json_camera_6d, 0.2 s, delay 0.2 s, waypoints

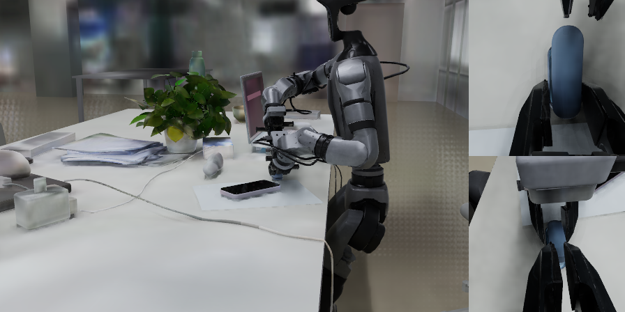R 122 -23 1426, 5 88 -47, -100 3 -6, 8. L 123 47 1415, -10 41 90, 99 -4 13, 28. Camera 373, 0 -98 -22
{"right": {"position": [0.122, -0.023, 1.426], "rotation": [0.038, -0.469, -0.882, -0.998, 0.026, -0.057], "gripper": 0.008}, "left": {"position": [0.123, 0.047, 1.415], "rotation": [-0.090, -0.909, 0.406, 0.991, -0.039, 0.132], "gripper": 0.028}}

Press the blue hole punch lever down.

{"right": {"position": [0.092, -0.045, 1.413], "rotation": [-0.047, -0.491, -0.870, -0.998, -0.006, 0.057], "gripper": 0.008}, "left": {"position": [0.093, 0.031, 1.392], "rotation": [-0.099, -0.905, 0.414, 0.990, -0.046, 0.136], "gripper": 0.000}}
